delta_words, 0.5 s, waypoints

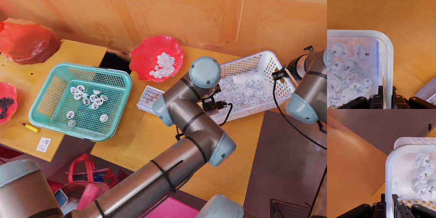R 284 776 437, -12 89 44, -97 0 -25, 13. L -8 780 365, -7 97 23, -97 -1 -25, 14. Camera 865, -17 91 39, 98 18 0

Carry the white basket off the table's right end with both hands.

R up 45 tipaway 0 close 13 L right 1 up 45 tipaway 0 close 13
